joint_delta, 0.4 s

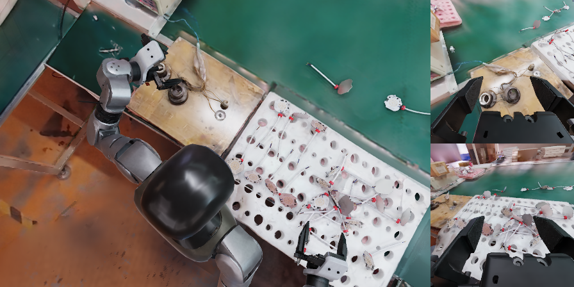R joints 23 -19 -67 -35 30 43 74, 162 -278 165, 88 38 -28, 38 -92 -8, 82. L joints 1 48 51 -40 -2 79 -79, 231 278 163, 74 -30 -60, -37 -93 2, 82. Camera 41 -37 987, 13 11 -98, 66 -75 0

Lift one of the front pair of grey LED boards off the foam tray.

R583488481459470492521454
